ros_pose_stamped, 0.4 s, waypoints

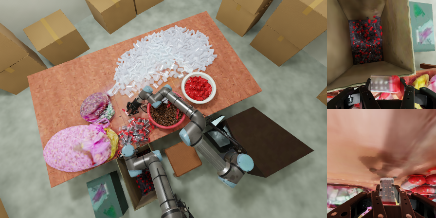R 899 101 33, 3 82 -57, -100 3 -1, 36. L 605 300 94, 8 19 -98, 37 91 21, 64. Camera 419 96 1349, 22 -19 -96, -66 -75 0
right_pose: {position: {x: 0.8992, y: 0.1007, z: 0.0334}, orientation: {x: -0.620, y: 0.634, z: 0.317, w: 0.336}}
right_gripper: {position: 0.0365}
left_pose: {position: {x: 0.6045, y: 0.3001, z: 0.0944}, orientation: {x: 0.191, y: 0.976, z: 0.103, w: 0.019}}
left_gripper: {position: 0.0640}

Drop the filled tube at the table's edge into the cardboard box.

right_pose: {position: {x: 0.8993, y: 0.1005, z: 0.0336}, orientation: {x: -0.622, y: 0.631, z: 0.320, w: 0.336}}
right_gripper: {position: 0.0115}
left_pose: {position: {x: 0.5595, y: 0.3029, z: 0.0702}, orientation: {x: 0.193, y: 0.976, z: 0.103, w: 0.018}}
left_gripper: {position: 0.0496}
